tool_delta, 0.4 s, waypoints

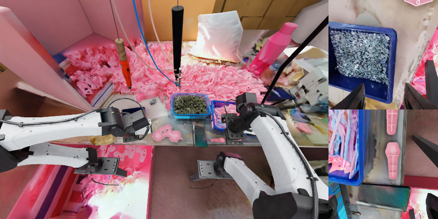R 299 536 230, 5 98 18, -4 18 -98, 97. L -167 552 245, -3 93 37, 18 37 -91, 45. Camera 663, -1 82 57, 100 2 0

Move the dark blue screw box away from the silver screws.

R500497490500500499501 L483496493504498508499
